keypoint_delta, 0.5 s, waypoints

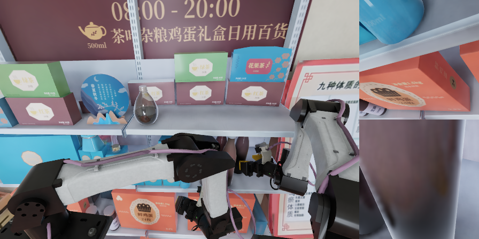R 296 519 570, -49 27 83, 87 7 49, 86. L 28 620 434, -32 46 83, 86 51 5, 86. Camera 311, -1 47 88, 100 3 0

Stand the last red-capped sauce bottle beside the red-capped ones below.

R512486384486496482485486503 L500500500496498500503503500
